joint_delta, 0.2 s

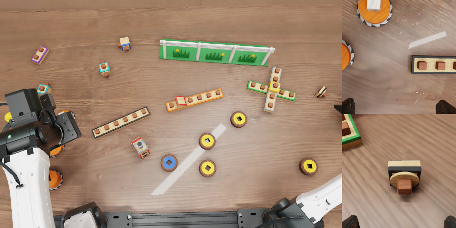R joints -56 145 113 -82 -58 -116, 351 -514 50, 58 63 -53, 73 -68 -1, 57. L joints 18 65 56 -60 5 -8, 240 314 164, 37 2 -93, 40 -91 14, 58. Camera 20 38 903, 33 -1 -94, -2 -100 0

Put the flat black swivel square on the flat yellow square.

R508499489514479500501 L500500500500500500501
